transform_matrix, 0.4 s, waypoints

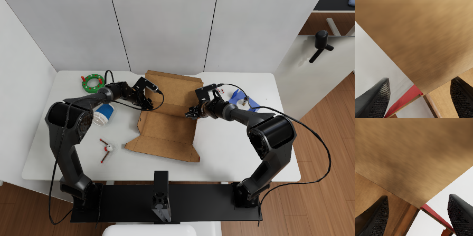R 349 -139 92, 45 15 -88, 32 -95 0, 62. L 403 109 90, 35 -31 -88, -65 -76 2, 62. Camera -143 -25 933, 48 -2 -88, -1 -100 1
right matrix: 0.836 0.321 0.446 0.349 0.283 -0.947 0.151 -0.139 0.470 0.000 -0.882 0.092; gripper: 0.062
left matrix: 0.680 -0.646 0.347 0.403 -0.566 -0.763 -0.312 0.109 0.467 0.016 -0.884 0.090; gripper: 0.062

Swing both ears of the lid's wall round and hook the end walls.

right matrix: 0.886 0.014 0.464 0.340 0.011 -1.000 0.009 -0.134 0.464 -0.003 -0.886 0.093; gripper: 0.041
left matrix: 0.817 -0.390 0.425 0.388 -0.339 -0.921 -0.194 0.105 0.467 0.014 -0.884 0.093; gripper: 0.041
